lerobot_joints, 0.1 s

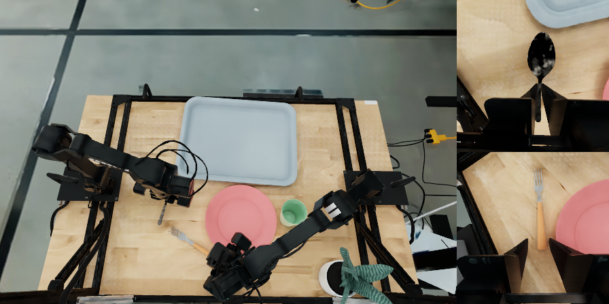R joints 34 144 126 -52 24 62, -250 48 52, 17 48 -86, 85 -52 -12, 34. L joints -10 86 52 -55 0 -87, -48 225 59, 0 1 -100, -25 -97 -1, 5. Camera -305 26 1031, 40 -1 -91, 1 -100 1
{"right_j1.pos": 33.5, "right_j2.pos": 143.7, "right_j3.pos": 126.0, "right_j4.pos": -52.0, "right_j5.pos": 23.8, "right_j6.pos": 62.5, "right_grip.pos": 43, "left_j1.pos": -9.9, "left_j2.pos": 86.3, "left_j3.pos": 51.9, "left_j4.pos": -55.4, "left_j5.pos": -0.1, "left_j6.pos": -86.6, "left_grip.pos": 7}

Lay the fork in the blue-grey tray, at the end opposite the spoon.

{"right_j1.pos": 33.4, "right_j2.pos": 143.6, "right_j3.pos": 126.0, "right_j4.pos": -51.4, "right_j5.pos": 23.9, "right_j6.pos": 61.7, "right_grip.pos": 42, "left_j1.pos": -10.4, "left_j2.pos": 86.0, "left_j3.pos": 51.9, "left_j4.pos": -55.2, "left_j5.pos": -0.1, "left_j6.pos": -87.5, "left_grip.pos": 0}
